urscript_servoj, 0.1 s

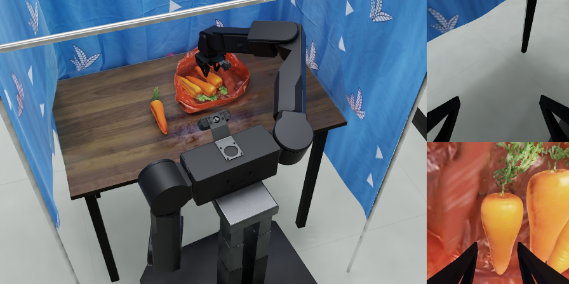R joints -106 30 118 -76 63 26 -73, 659 -207 44, 0 0 -100, -22 98 0, 48. L joints 1 -2 -28 94 -4 -18 -34, 494 -43 -226, 64 -55 -53, -71 -69 -13, 99. Torso joints 200. Base. Camera -720 461 1400, 59 -29 -76, -44 -90 0
servoj([-1.8534, 0.5229, 2.0554, -1.3264, 1.1040, 0.4611, -1.2812]) # right
rq_move(134) # right
servoj([0.0119, -0.0421, -0.4906, 1.6423, -0.0736, -0.3063, -0.5886]) # left
rq_move(3) # left
set_torso([0.200])
set_base([0.000, 0.000, 0.0000])

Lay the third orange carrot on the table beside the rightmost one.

servoj([-1.8488, 0.5229, 2.0541, -1.3282, 1.1055, 0.4613, -1.2701]) # right
rq_move(132) # right
set_base([0.000, 0.000, 0.0003])
